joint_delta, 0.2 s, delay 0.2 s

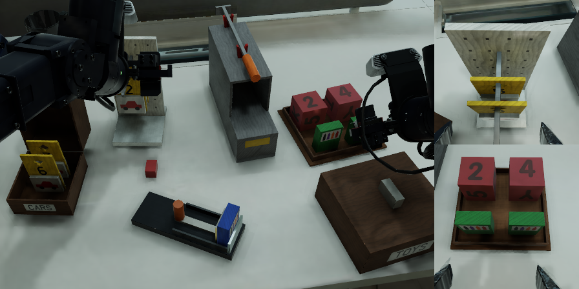R joints 3 85 58 -16 -5 -4, 417 -261 121, 69 12 -71, 17 -99 -1, 59. L joints -24 111 96 -25 -11 -8, 518 122 174, 75 -12 -65, -15 -99 1, 64. Camera -37 54 602, 67 -10 -73, -14 -99 0

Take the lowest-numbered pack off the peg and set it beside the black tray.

R500500500500500500501 L508553522538509510501
